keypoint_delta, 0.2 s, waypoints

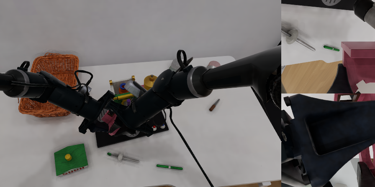R -71 515 260, -62 78 -6, 76 59 -27, 10. L -78 540 300, 69 72 -5, 63 -56 53, 56. Camera 695, 0 80 60, 100 0 0

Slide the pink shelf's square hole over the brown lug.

R500500500508505498493494503 L500500500474523478526477522
